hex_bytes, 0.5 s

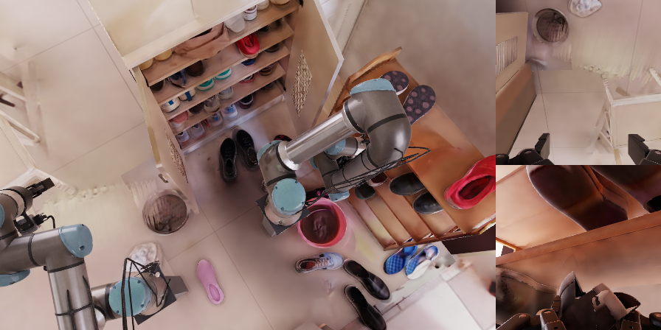R 580 1344 481, 89 44 7, -8 0 100, 56. L -620 993 233, -24 88 40, -86 0 -51, 87. Camera 1979, 0 95 30, 100 0 0

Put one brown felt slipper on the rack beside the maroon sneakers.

7FC80D7FC800800800CF180080080080080080001C
